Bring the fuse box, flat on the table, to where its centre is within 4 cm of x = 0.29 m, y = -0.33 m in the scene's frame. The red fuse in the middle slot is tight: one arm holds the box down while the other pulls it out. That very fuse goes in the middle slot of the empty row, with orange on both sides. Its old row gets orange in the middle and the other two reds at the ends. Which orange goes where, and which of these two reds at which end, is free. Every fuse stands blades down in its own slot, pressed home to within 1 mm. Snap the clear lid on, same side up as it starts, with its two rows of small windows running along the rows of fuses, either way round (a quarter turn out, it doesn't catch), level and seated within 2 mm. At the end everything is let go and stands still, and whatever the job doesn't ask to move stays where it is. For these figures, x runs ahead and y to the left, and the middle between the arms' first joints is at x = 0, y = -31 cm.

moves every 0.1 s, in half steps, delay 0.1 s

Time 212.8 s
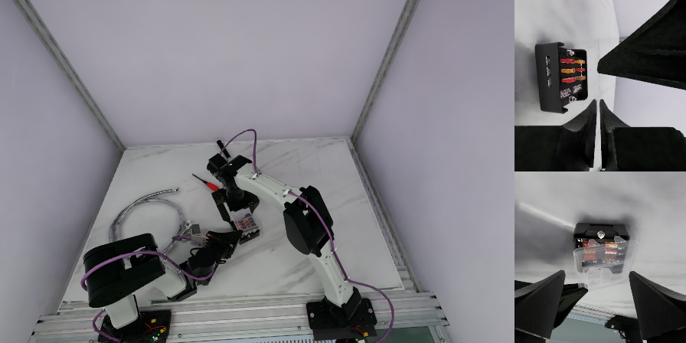C552 R482692348491599511588502547083 L482695335534521592525404513005

R504496488494502501500 L498508493
R504496488494502501500 L498508493
R504496488494502501500 L496508495
R505496486493502500500 L496508495
R505496486493502500500 L496508495
R504496488494502501500 L496508495
R503496490494502501500 L496508495
R504496491 L496508495
R503496490494502501500 L496508495
R504496491 L496508495
R504496491 L496512492499500502495
R504496491 L494522488498500506495
R504496491 L491526488497498508495
R504496491 L490524490497498508495
R504496491 L490520493496498505495
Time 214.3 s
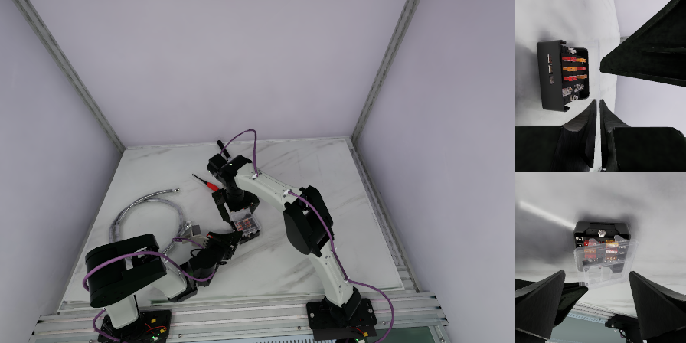C552 R482692348491599510588503547083 L482696335534521592526404513005

R504496495 L489518494
R502496497 L489518494
R501496498 L491518496498500506495
R501496498 L492520494498500506495
R501496498 L492518494498500506495
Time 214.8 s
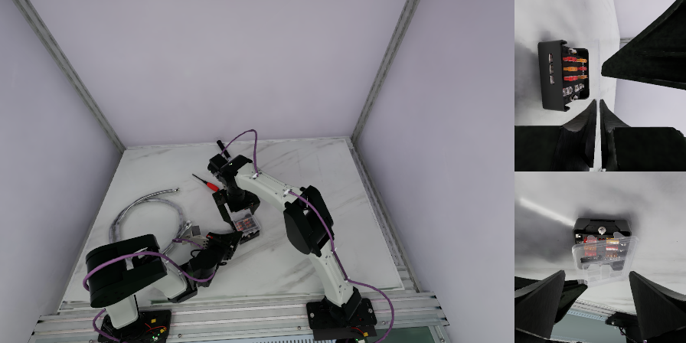C552 R483692347491599509589504546083 L482696335533521592525404513005

L492518494498500506495
L492516494
L492516494
L492516494
L492516494
L494514495
L497508498
